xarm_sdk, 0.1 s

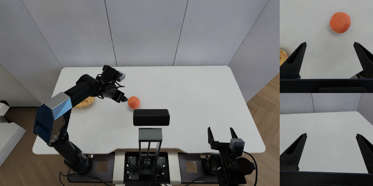R 120 -332 137, 100 -1 -1, -1 -100 -4, 97. L 289 143 167, 41 -27 -87, -55 -83 -1, 97. Camera -152 24 830, 57 2 -82, 1 -100 -1
right.set_servo_cartesian([119.9, -332.0, 137.5, -101.1, -87.5, -79.6])
right.set_gripper_position(850)
left.set_servo_cartesian([288.9, 142.6, 167.1, -179.5, -29.3, -33.8])
left.set_gripper_position(850)

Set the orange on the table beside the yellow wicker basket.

left.set_servo_cartesian([298.6, 111.6, 138.9, -179.6, -23.2, -36.8])
